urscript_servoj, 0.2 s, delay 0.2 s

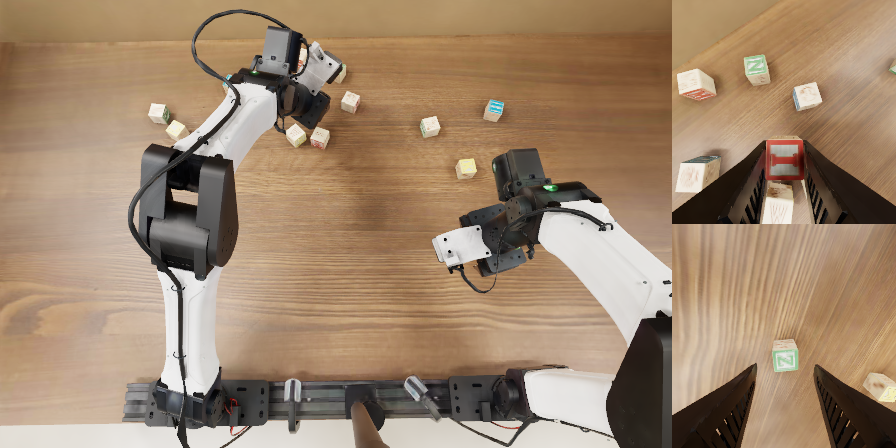R joints 4 88 49 -48 -7 -102, 248 -211 59, 4 12 -99, 96 28 7, 58. L joints -14 137 107 -28 14 22, 555 66 59, 45 -37 -81, -64 -77 0, 29. Camera 65 30 786, 31 0 -95, -2 -100 -1
servoj([0.0736, 1.5436, 0.8520, -0.8332, -0.1174, -1.7839]) # right
rq_move(91) # right
servoj([-0.2528, 2.3903, 1.8743, -0.4924, 0.2447, 0.3821]) # left
rq_move(172) # left

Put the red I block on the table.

rq_move(92) # right
servoj([-0.2755, 2.2135, 1.6530, -0.4762, 0.3815, 0.6161]) # left
rq_move(202) # left
